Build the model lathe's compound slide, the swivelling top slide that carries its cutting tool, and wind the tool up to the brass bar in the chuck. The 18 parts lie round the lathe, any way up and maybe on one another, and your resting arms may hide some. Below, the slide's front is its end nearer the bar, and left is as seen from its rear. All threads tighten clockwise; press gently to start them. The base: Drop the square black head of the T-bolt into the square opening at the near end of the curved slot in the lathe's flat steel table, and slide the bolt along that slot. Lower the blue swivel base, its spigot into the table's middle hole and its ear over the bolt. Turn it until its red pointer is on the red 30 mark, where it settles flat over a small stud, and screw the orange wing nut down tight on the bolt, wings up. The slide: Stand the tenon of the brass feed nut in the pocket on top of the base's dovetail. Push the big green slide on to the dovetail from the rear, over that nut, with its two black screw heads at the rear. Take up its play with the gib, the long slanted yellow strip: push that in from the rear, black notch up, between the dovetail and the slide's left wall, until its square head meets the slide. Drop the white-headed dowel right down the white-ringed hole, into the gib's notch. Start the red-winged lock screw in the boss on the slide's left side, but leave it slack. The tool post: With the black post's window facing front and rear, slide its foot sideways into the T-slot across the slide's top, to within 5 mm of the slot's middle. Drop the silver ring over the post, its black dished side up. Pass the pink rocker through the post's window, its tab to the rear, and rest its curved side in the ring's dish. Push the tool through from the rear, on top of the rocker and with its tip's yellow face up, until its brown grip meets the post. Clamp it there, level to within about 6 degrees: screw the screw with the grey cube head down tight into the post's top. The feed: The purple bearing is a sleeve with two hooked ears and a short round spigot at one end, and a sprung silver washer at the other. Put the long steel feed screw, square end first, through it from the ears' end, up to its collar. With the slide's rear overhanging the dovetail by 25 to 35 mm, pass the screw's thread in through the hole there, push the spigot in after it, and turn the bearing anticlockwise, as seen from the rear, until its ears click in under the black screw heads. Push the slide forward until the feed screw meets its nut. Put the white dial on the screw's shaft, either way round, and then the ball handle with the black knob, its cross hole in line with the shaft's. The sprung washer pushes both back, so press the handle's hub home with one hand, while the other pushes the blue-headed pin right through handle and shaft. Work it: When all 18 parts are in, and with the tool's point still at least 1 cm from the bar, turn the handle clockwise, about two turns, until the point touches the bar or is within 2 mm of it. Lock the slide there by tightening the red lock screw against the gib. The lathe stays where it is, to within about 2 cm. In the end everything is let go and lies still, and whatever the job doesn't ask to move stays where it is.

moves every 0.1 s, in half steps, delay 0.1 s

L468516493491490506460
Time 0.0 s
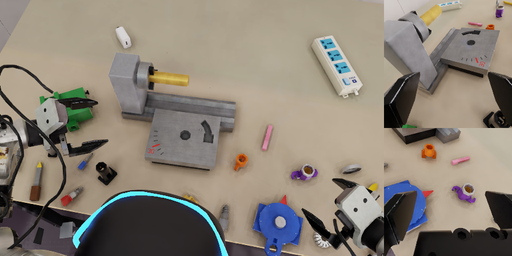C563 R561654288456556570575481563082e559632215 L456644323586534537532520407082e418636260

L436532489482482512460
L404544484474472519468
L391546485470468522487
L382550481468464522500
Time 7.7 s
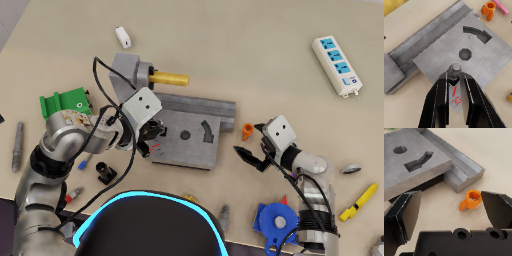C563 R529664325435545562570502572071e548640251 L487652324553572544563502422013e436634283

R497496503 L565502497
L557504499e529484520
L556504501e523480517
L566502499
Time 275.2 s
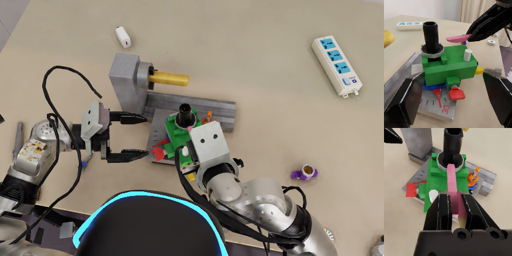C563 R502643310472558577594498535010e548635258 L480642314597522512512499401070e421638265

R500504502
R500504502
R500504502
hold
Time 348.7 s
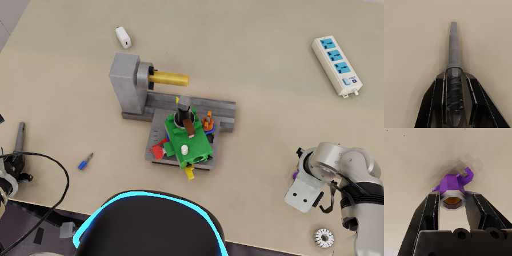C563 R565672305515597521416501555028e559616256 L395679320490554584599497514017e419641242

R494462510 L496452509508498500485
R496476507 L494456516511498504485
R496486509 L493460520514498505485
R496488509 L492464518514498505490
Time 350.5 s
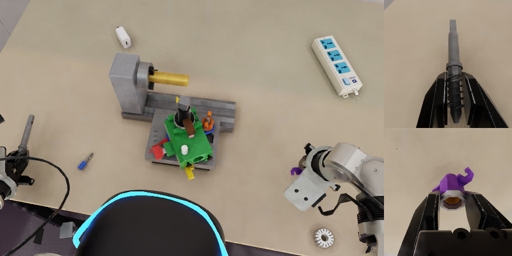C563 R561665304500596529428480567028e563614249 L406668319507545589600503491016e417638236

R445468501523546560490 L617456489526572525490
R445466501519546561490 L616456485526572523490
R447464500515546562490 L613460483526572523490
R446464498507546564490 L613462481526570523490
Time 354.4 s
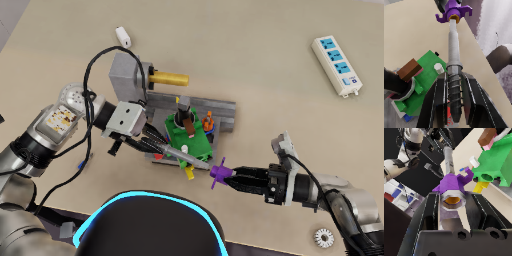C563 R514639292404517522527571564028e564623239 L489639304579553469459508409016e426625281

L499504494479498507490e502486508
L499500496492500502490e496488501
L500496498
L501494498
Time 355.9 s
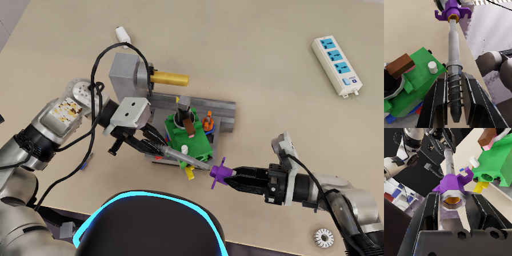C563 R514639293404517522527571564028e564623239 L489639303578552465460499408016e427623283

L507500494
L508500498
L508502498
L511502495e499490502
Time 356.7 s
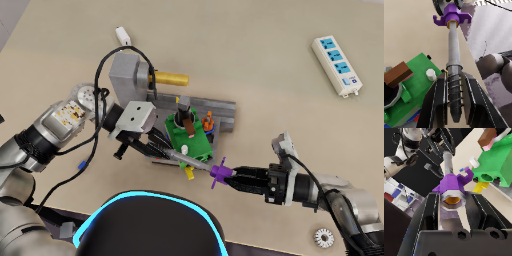C563 R514639293404517522527571565028e564623239 L492639302578552466461500408016e426622283

L503502497
hold
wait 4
L513502495
L524502490
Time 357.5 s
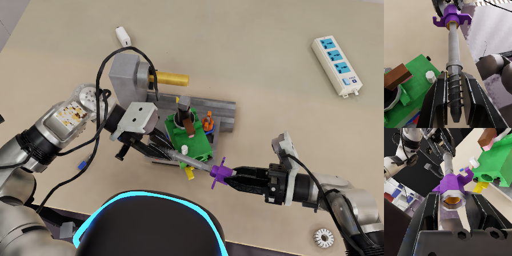C563 R514639293404517522527571565028e564623239 L493639301578552466460500408016e427622283

L534500486
L534500486
L536500485
L536500485
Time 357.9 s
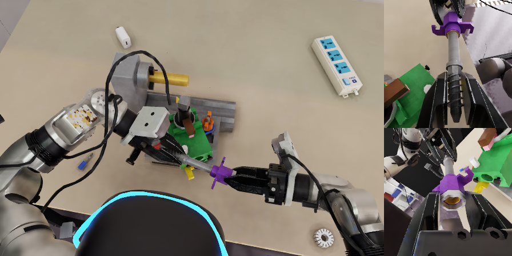C563 R514639293404517522527571565028e564623239 L498640299578552466460499408016e429623284

L534500486
L530500487
L522500491
L519498491
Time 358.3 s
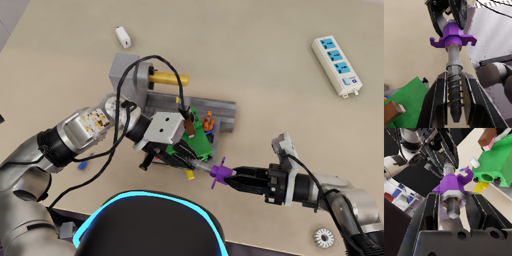C563 R514639293404517522527571565028e564623239 L504640297578552466461499408016e432624286

L517498494
L519498493
L513498495
L511498495
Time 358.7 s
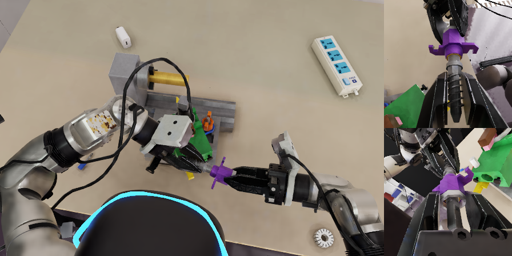C563 R514639293404517522527571565028e564623239 L507640296578552466461499408016e433624287

L513498495
L513498495
L510498498
L504498499
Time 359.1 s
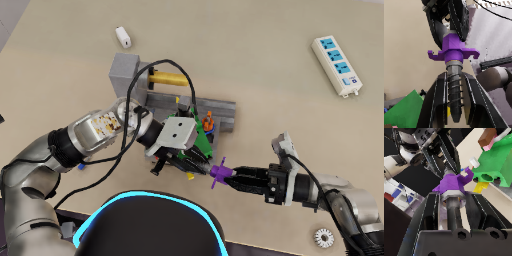C563 R514639293404517522527571565028e564623239 L508640295578552466461499408016e435624288

hold
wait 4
L502498500504502499514
L502498500504502499512
L500500500502500500510
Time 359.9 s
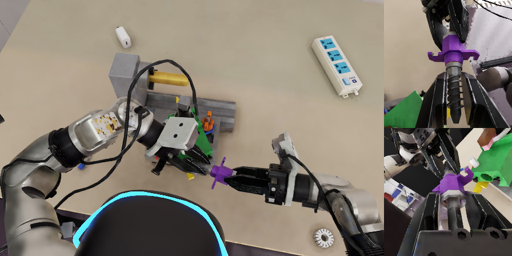C563 R514639293404517522528571564028e564623239 L509639294578552466460500408021e435624288

L497506505
L495506505
L495506505
L480492511
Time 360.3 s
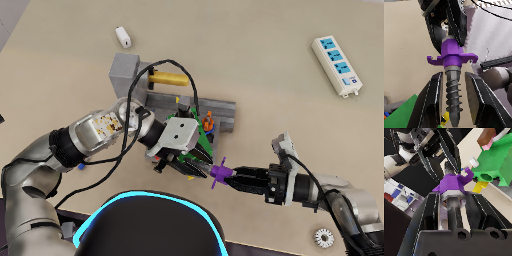C563 R514639293404518522528571564028e564623239 L509639294578552466460501409026e435624288

L463480517
L453470519
L457466517
L473476508
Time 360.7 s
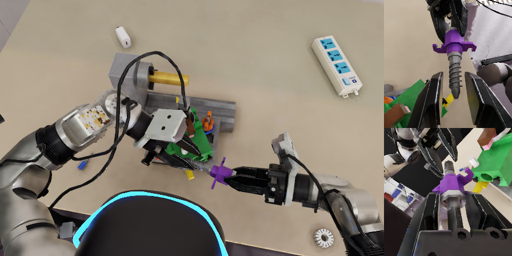C563 R514639293404517522527572564028e564623239 L503637298578553468461501408026e432622287

L488486503
L500494498
hold
hold
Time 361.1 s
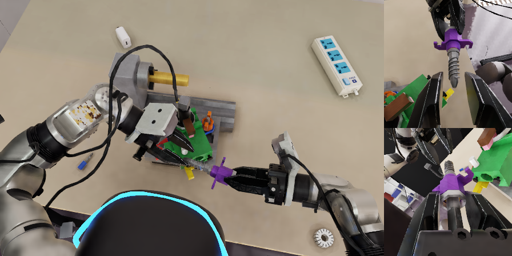C563 R514639293404517522527571564028e564623239 L501635298578553467461501408026e430620286

R496512493488518511490 L483502514501478504520
R492522485476534522490 L467506533502454508520
R489522480469550534490 L452524542501436512511
R487510487472554538490 L455538544503434512500
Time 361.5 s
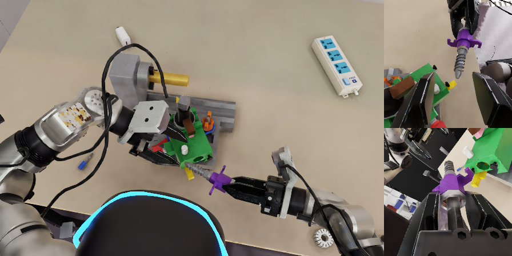C563 R514644290406514532530580552028e564626233 L497636302581555481477500403045e426620283

R487512487470556538490 L451558545503432512500
R487512489470556536490e465544414 L451570547505430513500
R488516484468556537490e452548413 L456570541505440511500
R490516484468556537490 L465566535506452509500
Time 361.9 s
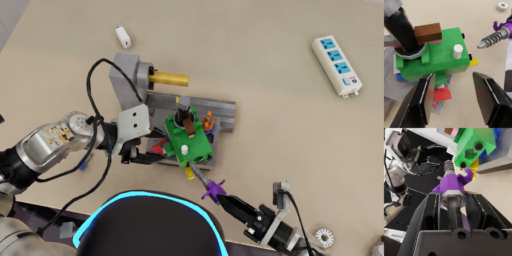C563 R511649287421505561524594524028e560632218 L488647310577562515519500402045e420622275

R492516485470548530490 L480540521505472505500
R488516484474540527490 L492516510503488503500
R489508488485522516490 L499500506
R489502490494508508490e477508481
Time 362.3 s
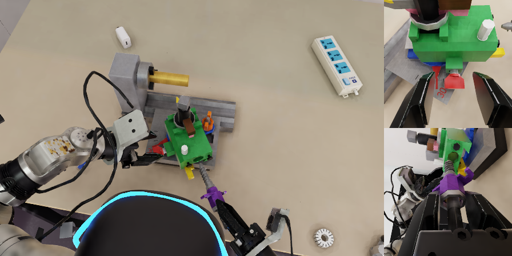C563 R512653285444505582510599500028e551638205 L484653314572564528534503406045e419625272

R486500491e490506492 L500504500
R487500491 L498504499
R487500491
R487500491
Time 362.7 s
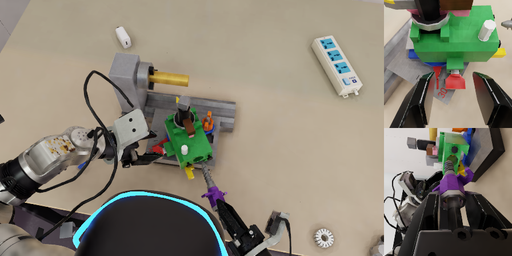C563 R512653285444505583509600500028e549638204 L484654314571564528535503406045e419625273

R490500492
R492502494
R495500497
hold
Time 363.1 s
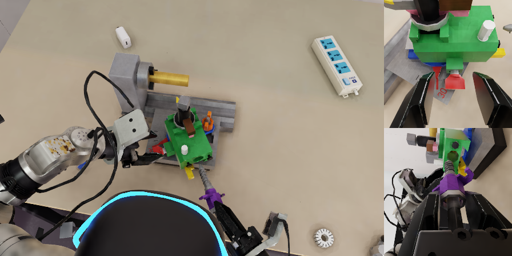C563 R510653284443505582509600500028e549638204 L484654314572564528534503406045e419625273

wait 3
L509510502
L517516504
L518518508500498500500
L513514511
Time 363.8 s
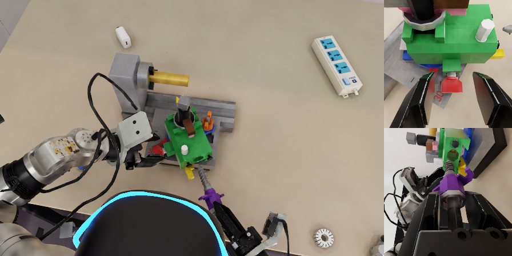C563 R510653284443505582509600500028e549638204 L486656314572564527534501406045e420627273

L511512510
L510510508
L512508507
L513508509
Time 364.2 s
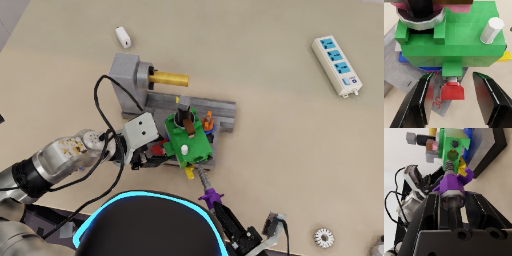C563 R510653284443505582509600500028e549638204 L488658314571564527535501406045e422629274

L513506509
L506504509
L504500507
L503498505502498500460
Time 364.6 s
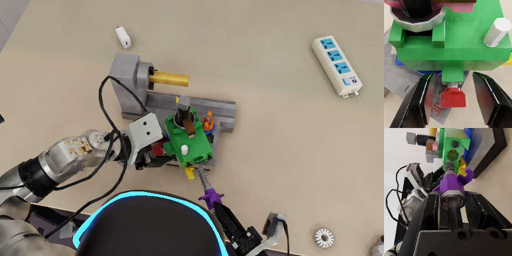C563 R510653284443505582509600500028e549638204 L490660315571565527535501406045e423630275

L503496503502500500460
L503496503502500500469
L504496501502500500477
L503496503502500500477
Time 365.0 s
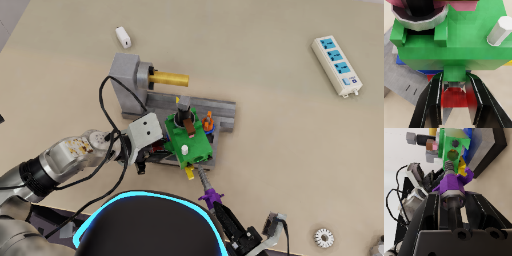C563 R510653284443505582509600500028e549638204 L489660315571565528535501407024e423630275

L502496501502500500477
L502496501
L502496501
L502496501
L502496501
L502496501
L502496501
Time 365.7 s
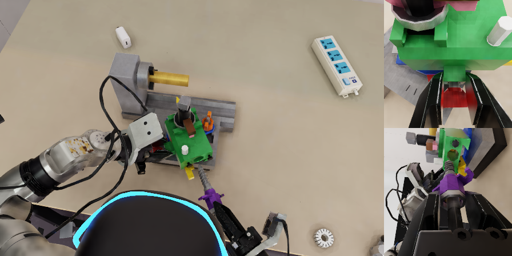C563 R510653284443505582509600500028e549638204 L490660315570565528535502407024e423630276

L502496501
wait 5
R499506506500498502490
R500510510503498503490
R503514512
R503516512501498504490
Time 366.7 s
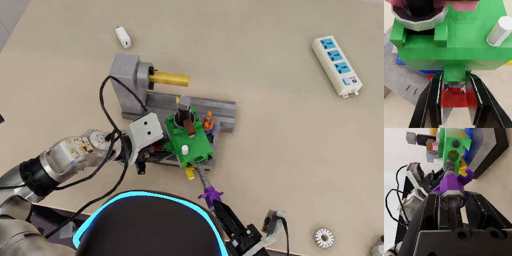C563 R510653285442504581508600501028e548640205 L490660315570565528535502407024e423630276

R503514512503496503490e484522512
R503514512e480526511
R505512511
R506508507
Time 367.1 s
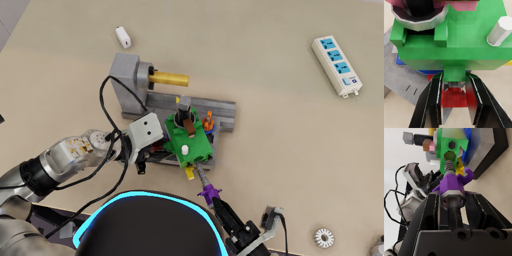C563 R510655287440502580506600503028e547642207 L490660315570565528535502407024e423630276

R505504503
R504500501
R505500503
R504500501
R504500501
hold
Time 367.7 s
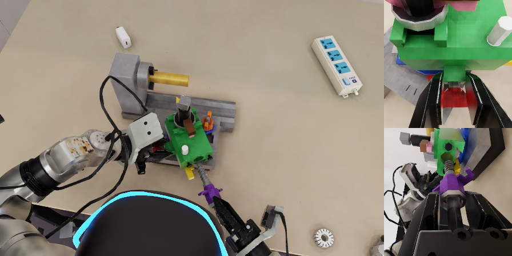C563 R510656287440502580507600503028e546643208 L490660315570565528535502407024e423630276

hold
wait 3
R499498506499498506490
R499494513500494508490
R496494519500496508490
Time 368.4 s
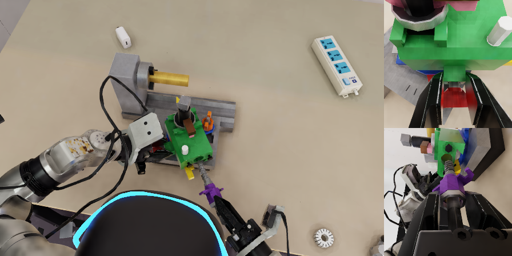C563 R511656288440501580506600503028e546644208 L490660315570565528536502407024e423630276

R491498521499496504490e484522520
R487500524e474526521
R488500528
R494504518
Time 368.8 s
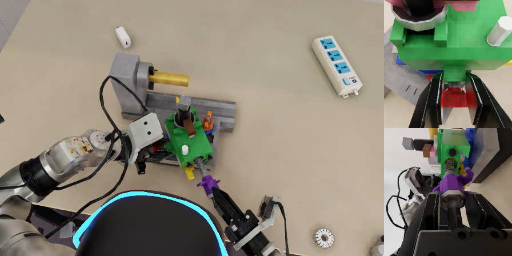C563 R509655292439499579502600503028e544647212 L490660315570565528536502407024e423630276

R494504518
R492502516e479516515
R490500519e474520519
R495502512
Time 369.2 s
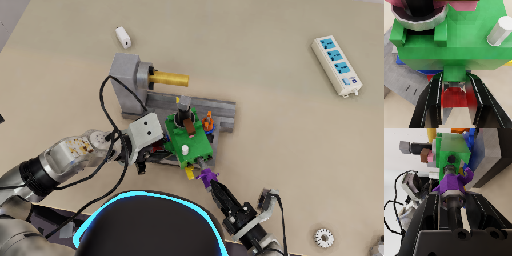C563 R508655295439499579502600503028e543649215 L490660315570565528536502407024e423630276

R496504511
R493502514
R492498516
R491500514e477514516
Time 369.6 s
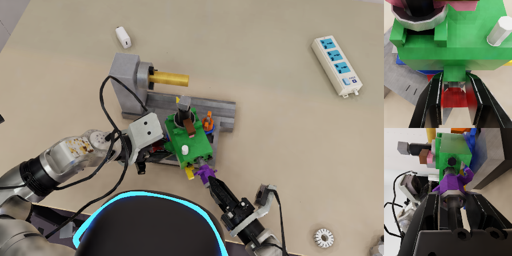C563 R508655298439500579503600503028e540651217 L490660315570565528536502407024e423630276

R492500508e478512511
R495500505
hold
hold
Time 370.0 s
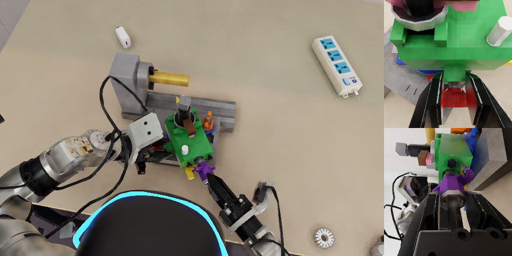C563 R507656299439500579503600502028e537652218 L490660315570565528536502407024e423630276

R497498503
R497498503
hold
hold
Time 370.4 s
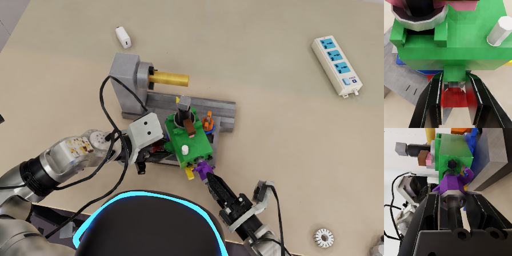C563 R507655299439500579503600503028e537653219 L490660315570565528536502407024e423630276

hold
R496500499498502499490
R494500499497504495490
R496498499
R498498500
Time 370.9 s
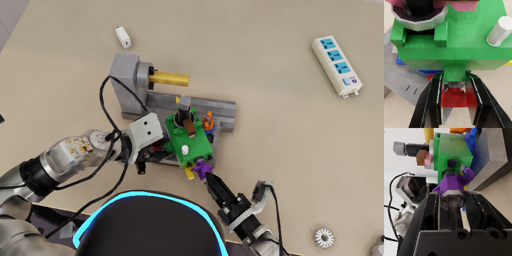C563 R506655299440502580505600501028e537653219 L490660315570565528536502407024e423630276

hold
hold
hold
hold
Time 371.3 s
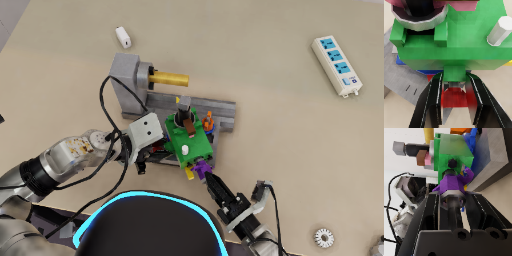C563 R506655299440503580506600501028e536653218 L490660315570565528536502407024e423630276

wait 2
R498500500500498502490
R497500503
R497498505
R498498507
R498498507e480508513
R496500509e477510514
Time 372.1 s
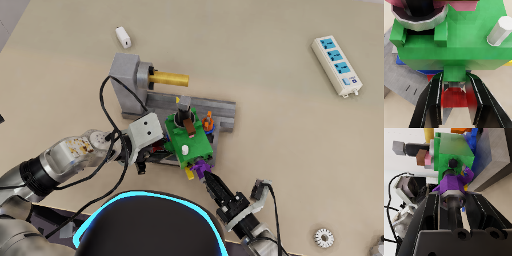C563 R506655300440502580505600501028e536653219 L490660315570565528536502407024e423630276

R500500510
R502502508
R500502508
R498500509
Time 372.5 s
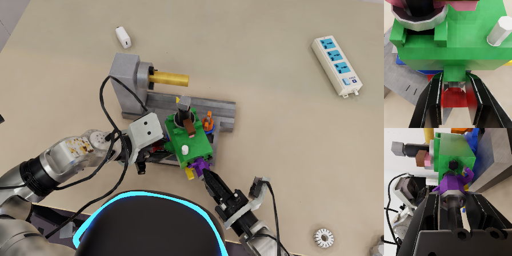C563 R505655301439502580505600501028e533654221 L490660315570565528536502407024e423630276

R496500511e479508517
R495500514e476508520
R500500510
hold
